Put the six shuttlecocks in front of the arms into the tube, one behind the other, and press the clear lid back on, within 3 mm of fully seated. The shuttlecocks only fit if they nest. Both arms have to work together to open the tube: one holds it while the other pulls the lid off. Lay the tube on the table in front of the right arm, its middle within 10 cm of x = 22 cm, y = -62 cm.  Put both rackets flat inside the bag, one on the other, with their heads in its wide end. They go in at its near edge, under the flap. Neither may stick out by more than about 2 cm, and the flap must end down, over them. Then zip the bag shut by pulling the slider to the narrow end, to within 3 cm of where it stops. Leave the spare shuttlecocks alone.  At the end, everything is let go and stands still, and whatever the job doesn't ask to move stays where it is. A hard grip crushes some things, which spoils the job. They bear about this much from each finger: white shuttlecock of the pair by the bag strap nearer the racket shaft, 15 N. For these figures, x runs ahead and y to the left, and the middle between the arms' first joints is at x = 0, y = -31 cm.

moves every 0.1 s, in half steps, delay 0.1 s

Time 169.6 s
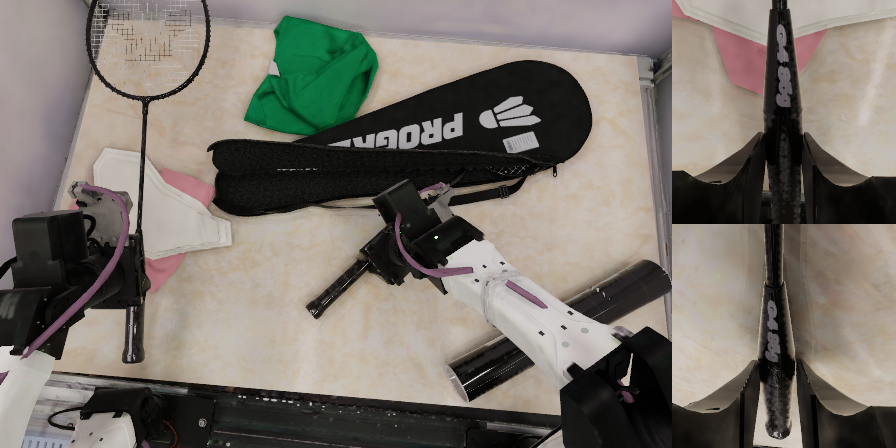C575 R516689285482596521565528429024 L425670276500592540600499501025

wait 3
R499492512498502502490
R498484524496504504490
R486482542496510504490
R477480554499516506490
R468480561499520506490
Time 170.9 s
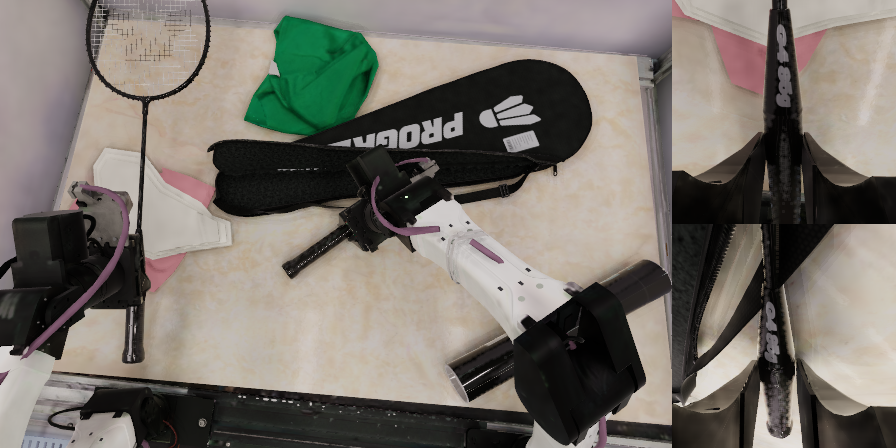C575 R507689299484596522555527421024 L425670276500592540600499501025

R470480559498526502490
R474480561498526502490
R478482560500526502490
R485488556500524500490
R492486541500520500490
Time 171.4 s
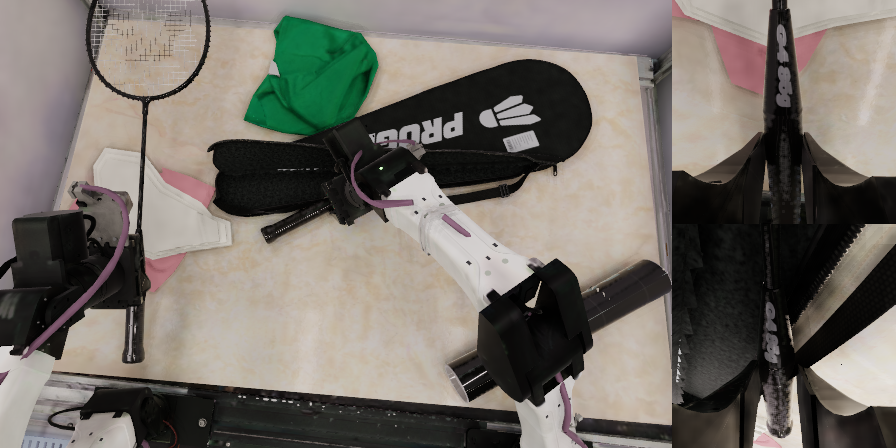C575 R499689312486596525543528414024 L425670276500592540600499501025

R495488533498516498490
R499488526498514498490
R500488524500512498490
R502488520500512498490
R504490518500510498490
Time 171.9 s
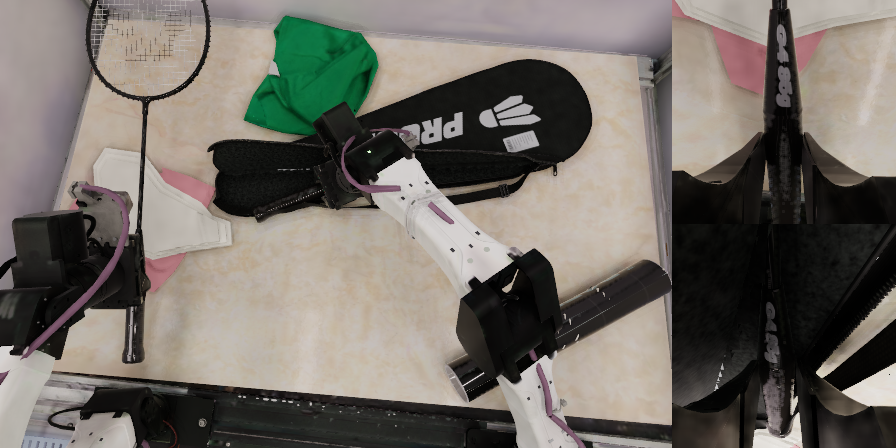C575 R496689319489596526536528411024 L425670276500592540600499501025

R502492520500510498490
R504492520500510498490
R506492518500508498490
R509492511500506498490
R511492505
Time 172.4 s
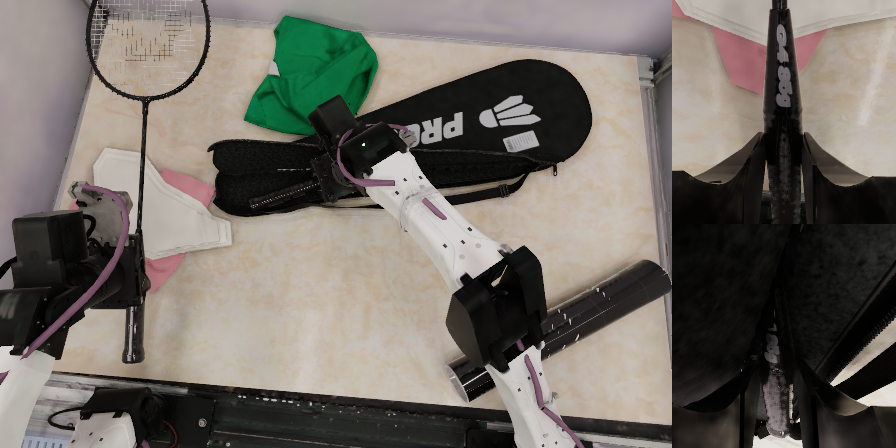C575 R494689322490596526532528409024 L425670276500592540600499501025

R512494503500504498514
R512492503500504498512
R512492503500504498511
R508492503
R506492503
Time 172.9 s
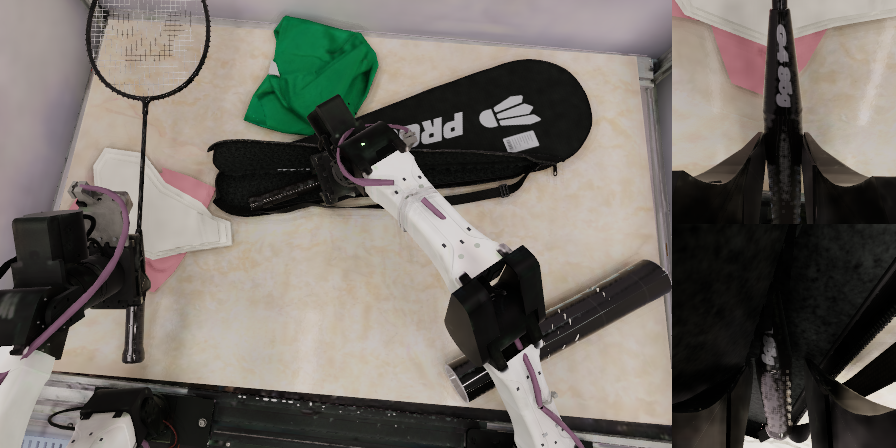C575 R495689322491596526531527409036 L425670276500592540600499501025

R504490504
R503490506
R503492506
R503490506
R500492504
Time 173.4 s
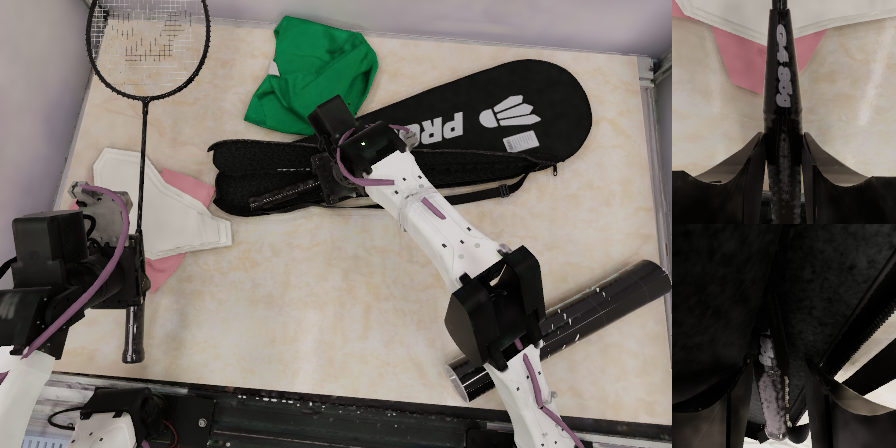C575 R495689321492596525531527409036 L425670276500592540600499501025

R498492502
R498492502
R498492502
R498492502
R498492502
R498492502
R498492502
R498494502
R498494500
R498494500
R498494500
R498494500
R498494500
R498494500
R498494502
R498496500
R500496500
R500496500
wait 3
R500506500
R500506498
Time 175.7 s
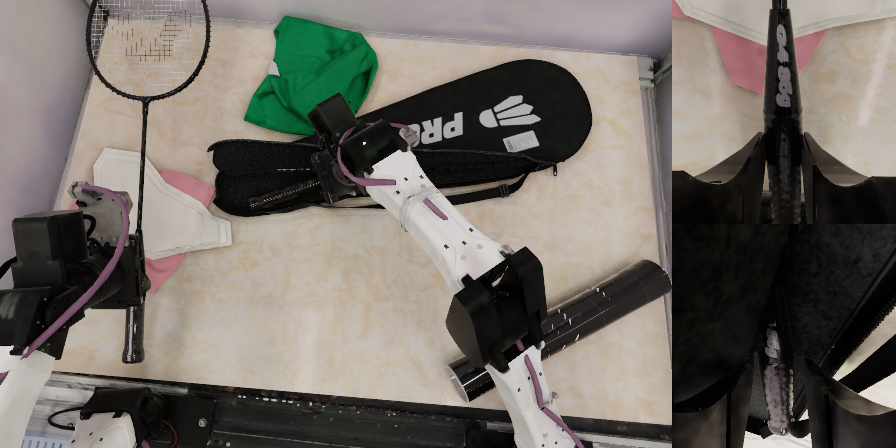C575 R495688322491596526531528409036 L425670276500592540600499500025

R502488496 L500500500502510500490
R503470492 L498498500502520498490
R513432485 L498498500504532498490
R522398480 L500496500504540496490
R557384488498506498500 L506496499503548494490
R594390497498510496500 L508494497503552494490
R633418503493516495506 L510494497501554492490
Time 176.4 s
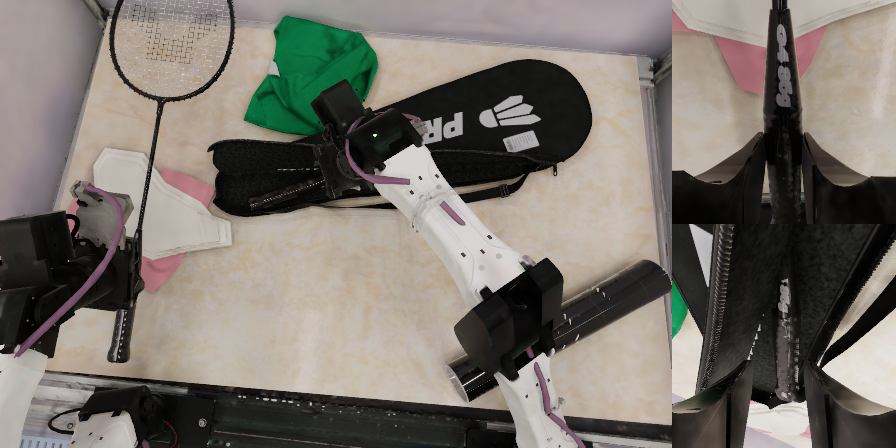C575 R498674321490595528529530409036 L423669275506591541599500486025

R653446507489518491506 L512494497501556492490
R659474502485516489508 L514492497501556492490
R651488499483514490500 L514492497503558492490
R646502494483512492506 L516492496503556494490
R644504496483512494500 L516492494501556492490
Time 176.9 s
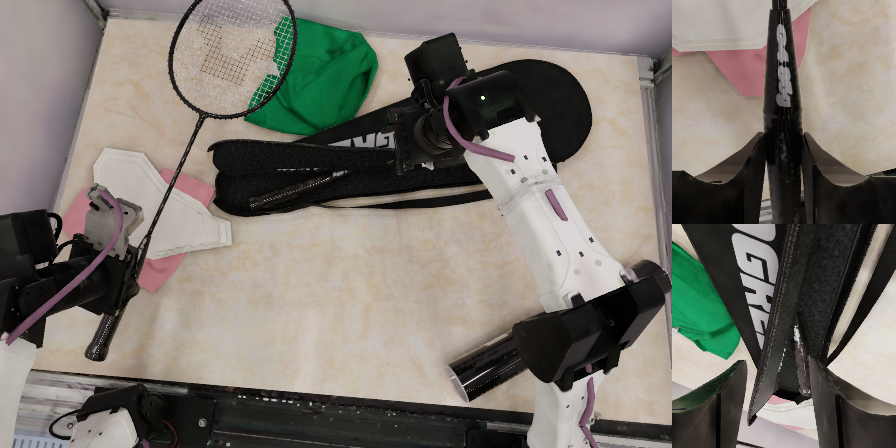C575 R527660327495596529515529405045 L422670274518591536591498459025

R644508498485512495506 L517494492501556492490
R641510502487510495500 L517494492501556492490
R620526498487508495505 L521496490501556492490
R598538494488504497500 L525496487499554492490
R557548490488500497500 L529498487499554492490
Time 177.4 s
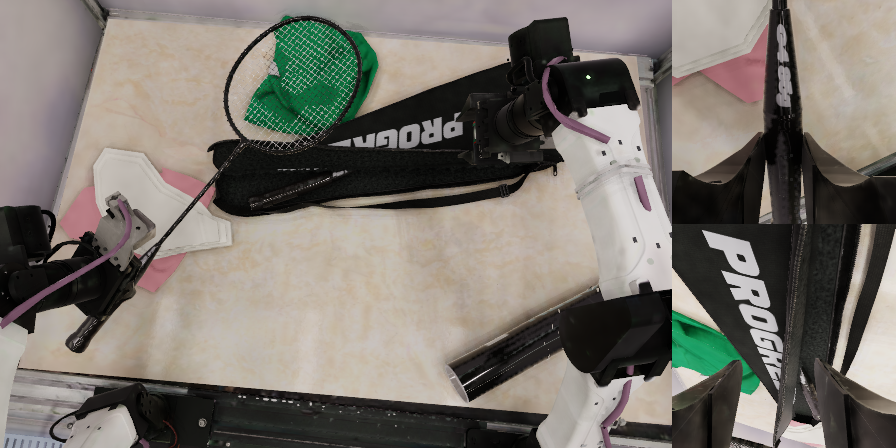C575 R556660330501597525502525403052 L422671272526592529576499435025

R527548493492496499500 L533500485497552492490
R502532498498494500500 L538502482495552494490
R494522501498494500500 L544504482495552494490
R494510501 L552506479494554497490
R496502502 L554510477494552497490
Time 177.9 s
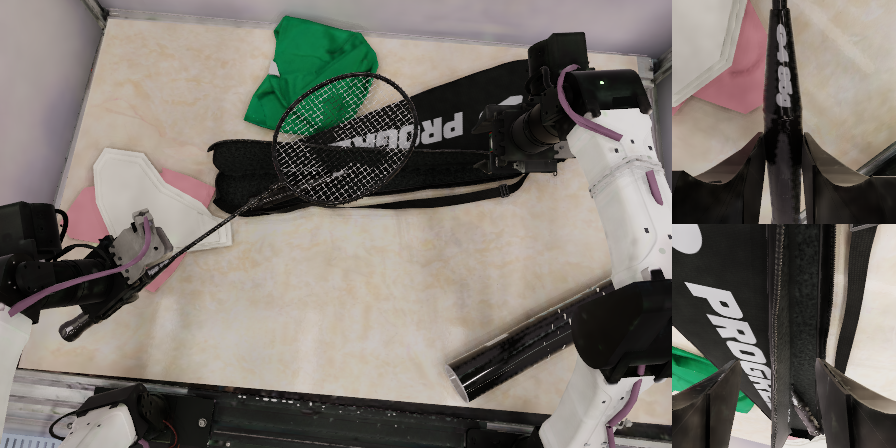C575 R562667328501598520501520402053 L424672270531593520555500417025

R496502502 L557514470490548499490
R496502500 L557520464488544501490
R496502500 L574528455486534503490
R496502502 L587536445482526506490
R496502502 L603538440485512508490
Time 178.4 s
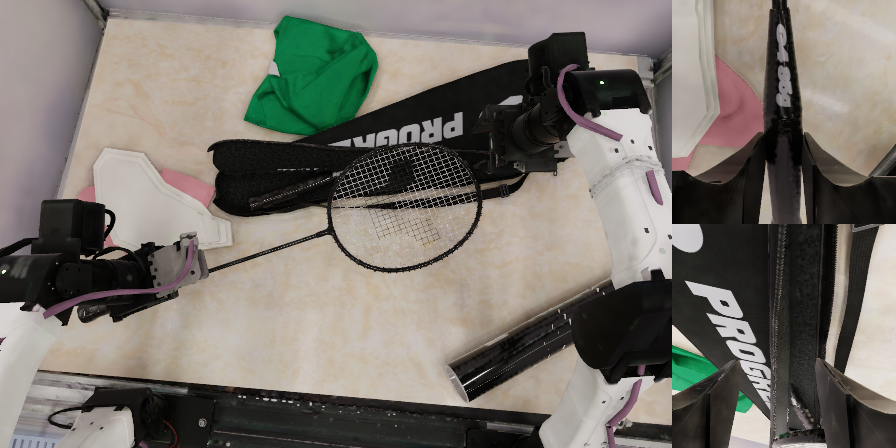C575 R562667328501598520502520402053 L435674268532594510529500404025

R496502502 L607532445489496509490
R498506498 L594526455493484507490
R498508498 L579520464492476505490
R498510496 L562518472494472503490
R498510496 L554518475492474501490
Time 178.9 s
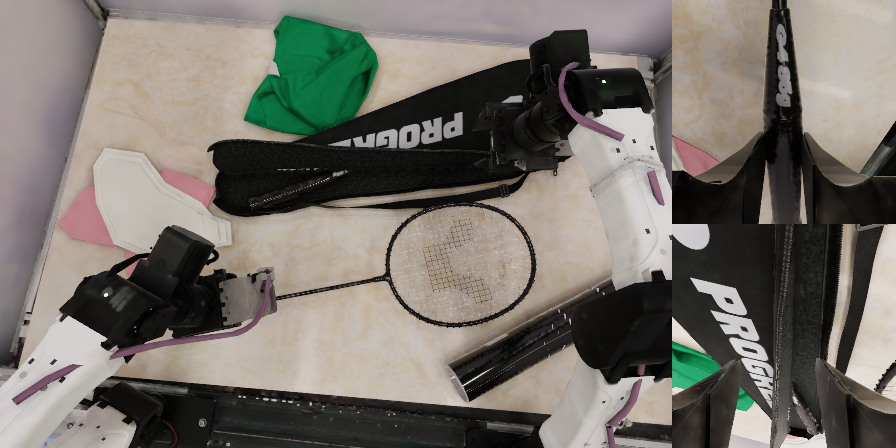C575 R562666329501598521502521402053 L454678260528596504521498402025

R498508498 L554520473492478501490
R498508498 L552520473492482501490
R498508498 L552520473492482501490
R498508498 L552518475494484501490
R498508498 L554516479496484500490
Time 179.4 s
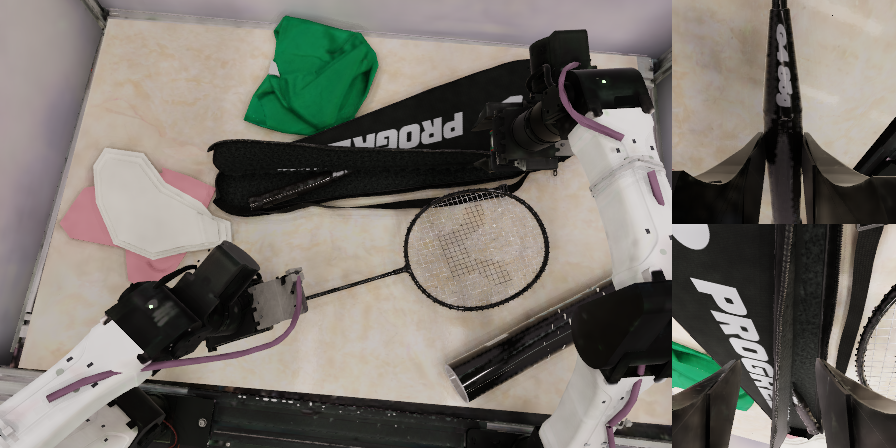C575 R562666329501598521502521402053 L465680257527596505530497405025

R498508498 L556512480496484500490
R500508498 L561508484498484500490
R500506498 L563504488500484498490
R500504498 L563500492502486496490
L558498494502486496490
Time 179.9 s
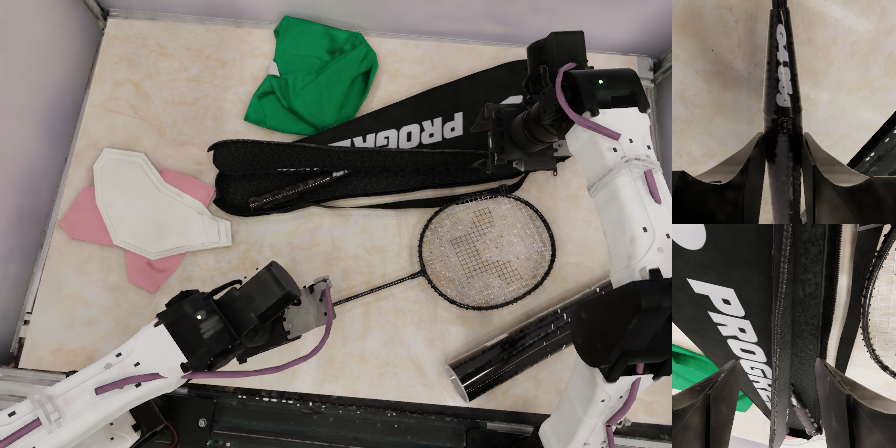C575 R561667329501598521503521402053 L474684253524597504535495406025

L542496498502490496490
L528494501502492496490
L516492502502494496490
L512492501
L512492501
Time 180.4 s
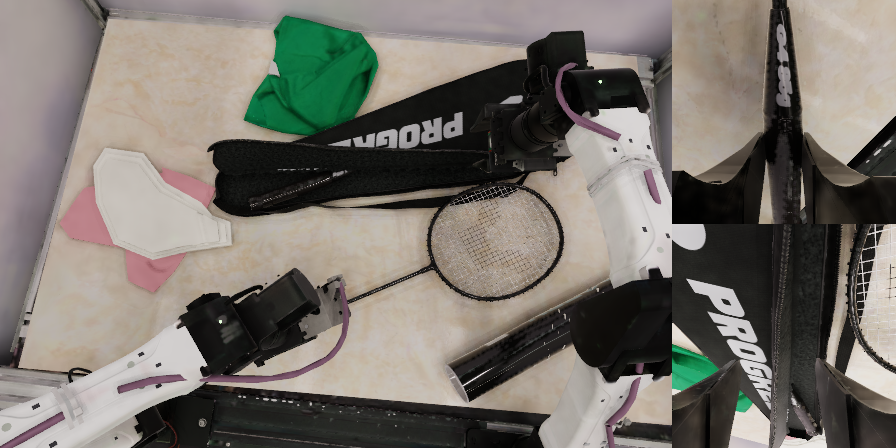C575 R561667329501598521503521402053 L479684253525597506539495408025

L512492501
L510494501
L508496499
hold
hold
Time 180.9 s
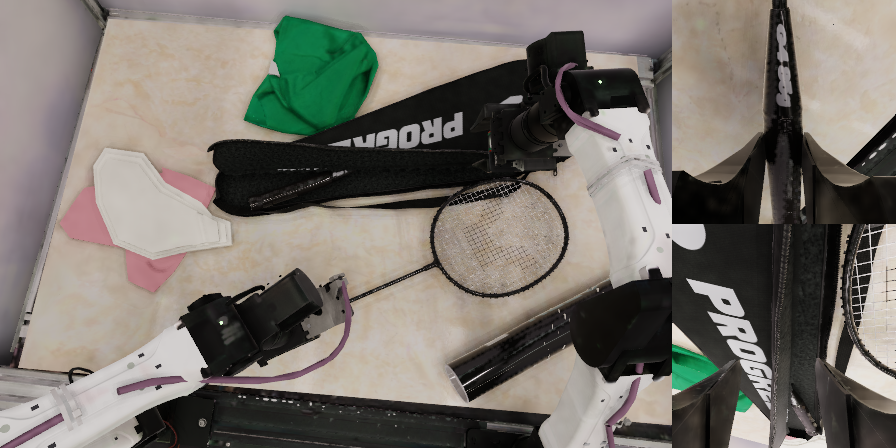C575 R561667329501598521503521402053 L480684253526596506540495408025

hold
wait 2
R498514498 L494504503
R496528498 L488510505500502502490
R492550501 L485516508
R489556509506500499500 L480520506
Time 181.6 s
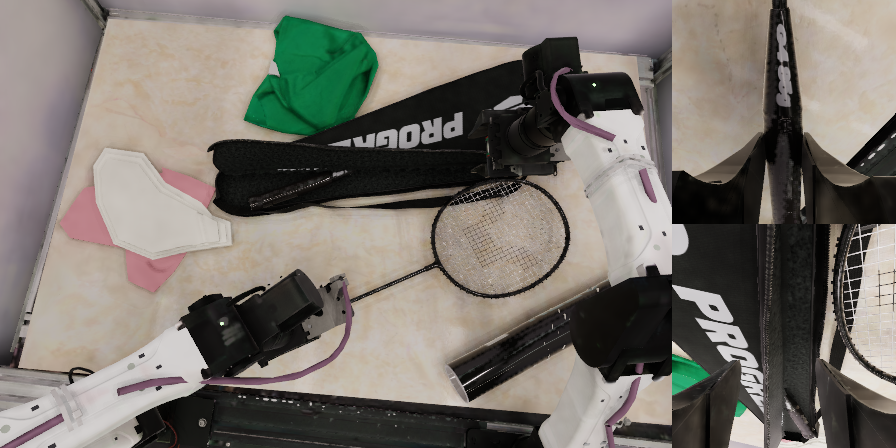C575 R561671327501599517503517401053 L481684253526596507540495408025

R492546519510500501500 L480520504
R494532525514502501500 L478520500
R497514530516504500500 L478520496496504504490
R499508530516504500500 L480520496496502504490
R501498532516504500500 L480518496
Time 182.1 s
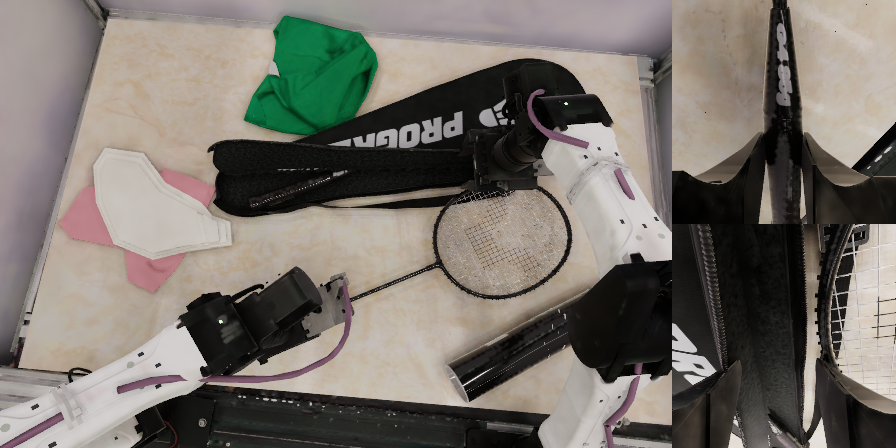C575 R560681324501599514504513401053 L480684254527596508538497408025

R501490534516504500500 L483516494
R501486534516504500500 L491510495
R501486534516504500500 L497504494
R503486534516504500460 L500502496
R501486534516504500460 L500502496
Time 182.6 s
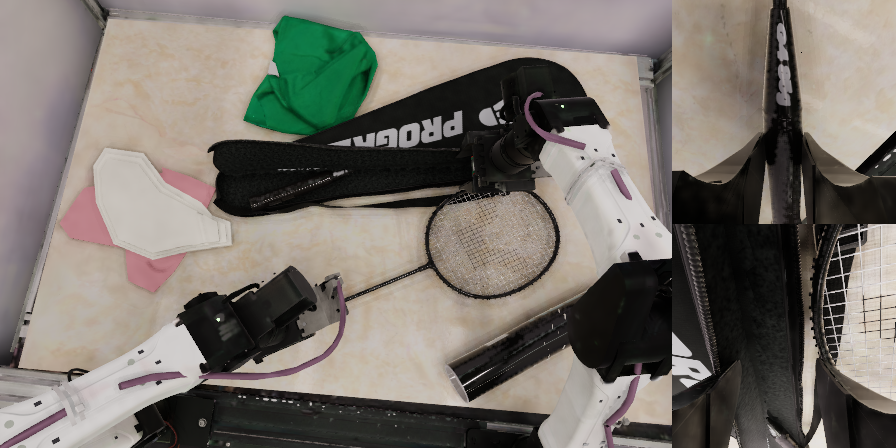C575 R559682325501599514504514401048 L478686254525597507539496408025

R503488528514504501460 L500502496
R503490512506502499485
R504494502502502498491
R506494495
R505496493
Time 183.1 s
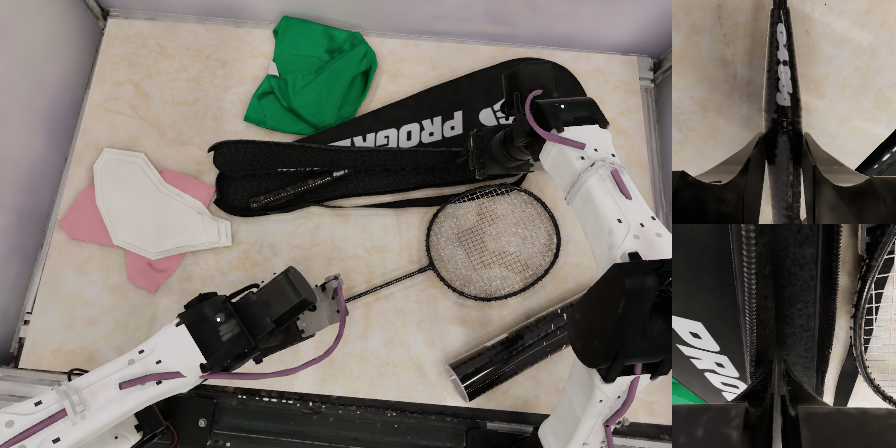C575 R559681329500598521503521402000 L478686253526596506538496408025

R505496493
R503496494
R503496494
R501496494
R501496494
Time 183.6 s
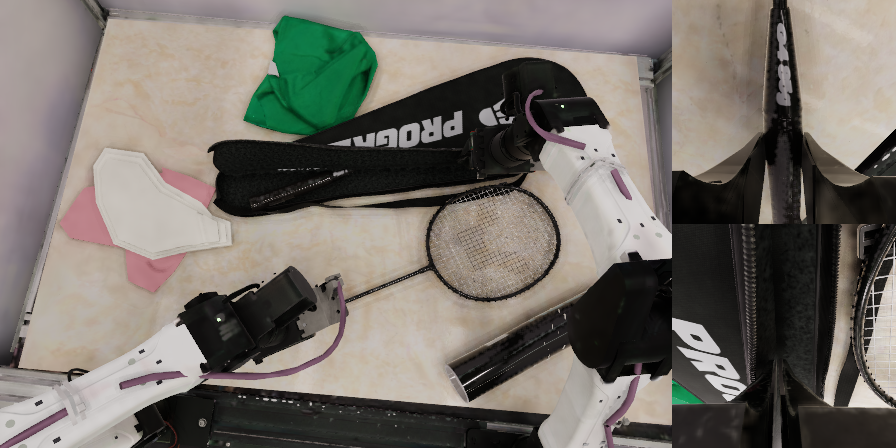C575 R560681329501598521503521402000 L478686253525597506538496408025

R501496494
R502494496
R500496498
hold
hold
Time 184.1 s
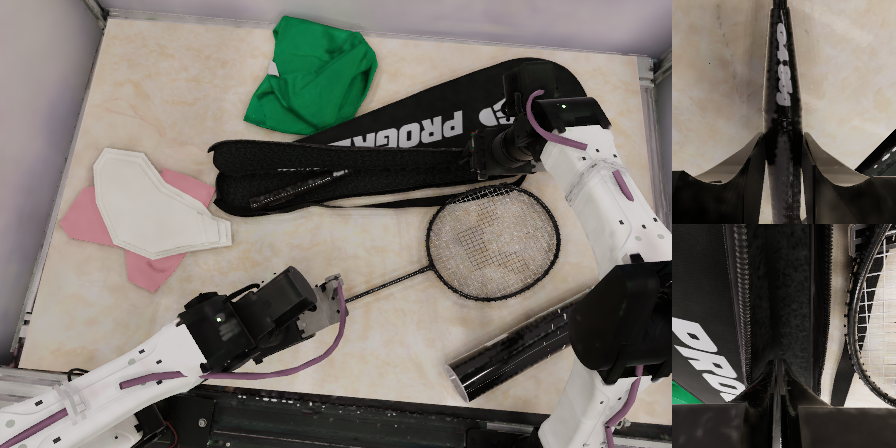C575 R560681328502598521503520402000 L478686253525597506538496408025

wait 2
R500488504500498502525
R501474506500498502525
R501470510500498502540
R502466516502498502523
R501480514500498502534
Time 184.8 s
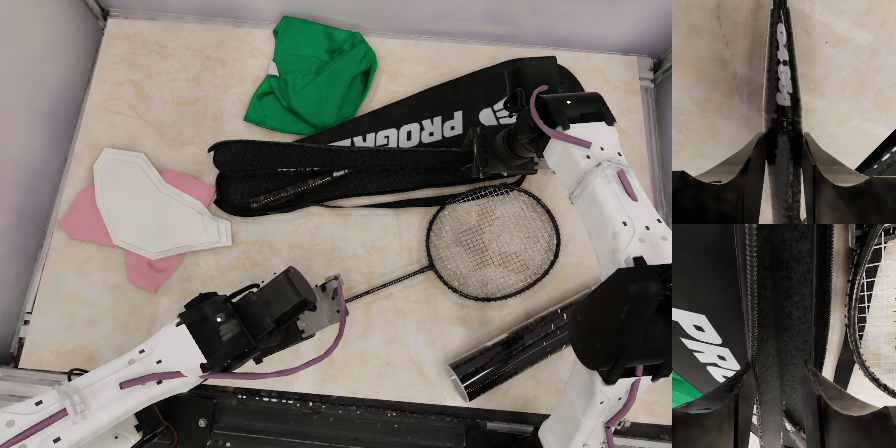C575 R560677328502598520503520402036 L478686253525597506538496408025

R500492516500498502521
R501506510498498500513
R501516506
R500534504
R503546506
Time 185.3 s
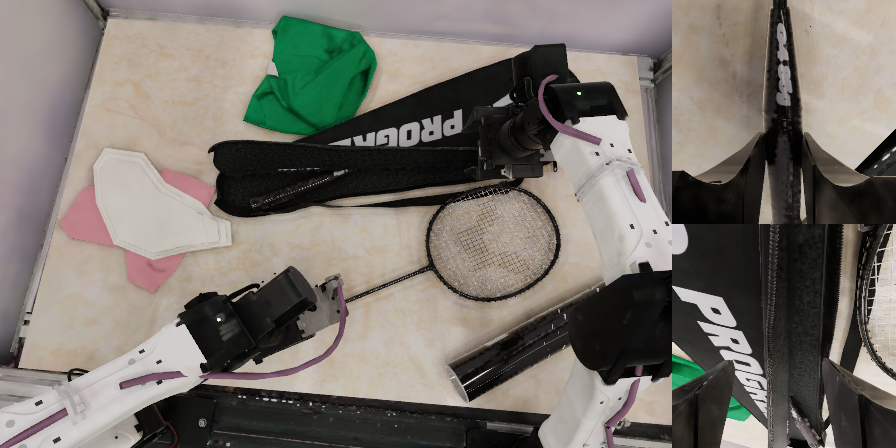C575 R560673330501597523503523403063 L478686253525597506538496408025

R503556506
R503566506
R501558508
R501546512
R501536512500498502486
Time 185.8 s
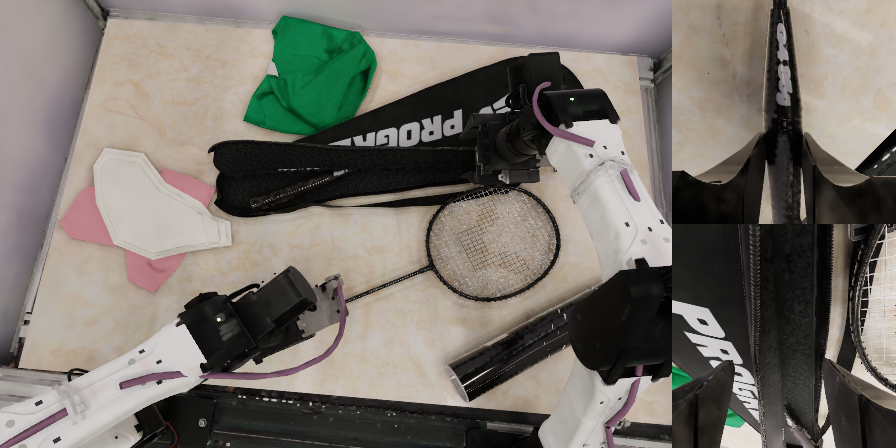C575 R560676329502598521503521402063 L478686253525597506538496408025

R503536506498498502486
R502536502496498500476
R502532500498498500486
R500526502498498502460
R502526502498498502463
